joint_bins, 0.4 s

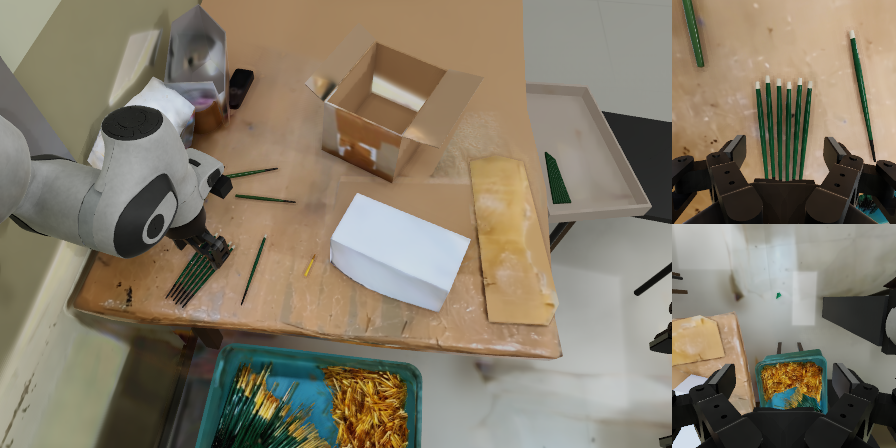R joints 1 -40 0 -152 -1 113 45, 336 -308 322, 0 -1 -100, -100 -1 0, 85. L joints 7 20 -7 -137 6 156 -33, 499 300 47, -1 -1 -100, -29 -96 1, 69. Camera 162 -22 816, 50 12 -86, 23 -97 0

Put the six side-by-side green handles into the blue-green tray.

128 128 128 128 128 128 128 255 125 140 132 131 131 137 126 207
